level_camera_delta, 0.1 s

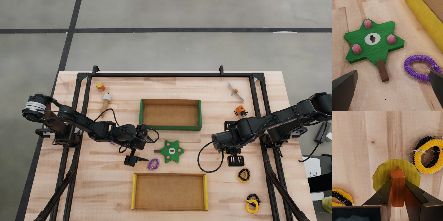R 265 966 253, -1 100 0, 1 0 100, 12. L -88 997 249, 75 63 -20, -30 5 -95, 79. Camera 1047, -1 91 41, 100 1 0

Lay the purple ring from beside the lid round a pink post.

R500500500500500500488 L501499494504508508501
